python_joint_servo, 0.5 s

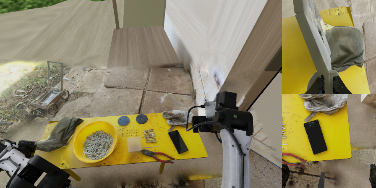R joints -14 77 99 -85 -5 -13, 272 -278 307, 47 -2 -88, -1 -100 2, 94. L joints 68 98 75 -34 31 -24, 241 587 152, 65 23 -73, 76 -23 61, 9. Camera -78 -4 871, 70 2 -71, 1 -100 -2
right.servo_j([-0.244, 1.338, 1.731, -1.480, -0.094, -0.223])
right.gripper.move(0.094)
left.servo_j([1.185, 1.706, 1.304, -0.595, 0.532, -0.416])
left.gripper.move(0.009)

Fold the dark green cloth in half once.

left.servo_j([0.890, 1.820, 1.672, -0.902, 0.076, -0.568])
left.gripper.move(0.004)
